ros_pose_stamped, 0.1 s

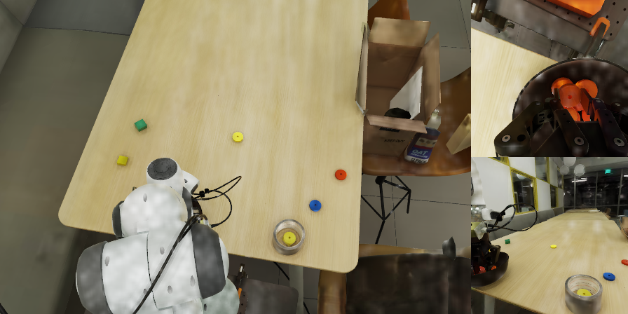R 265 110 40, -2 0 -100, -41 91 1, 36. Camera -206 -173 1297, 51 12 -85, 23 -97 0
pose: {position: {x: 0.2651, y: 0.1102, z: 0.0405}, orientation: {x: 0.207, y: -0.978, z: -0.001, w: 0.007}}
gripper: {position: 0.0360}

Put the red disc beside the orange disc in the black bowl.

pose: {position: {x: 0.2718, y: 0.1111, z: 0.0455}, orientation: {x: 0.209, y: -0.978, z: -0.001, w: 0.000}}
gripper: {position: 0.0000}
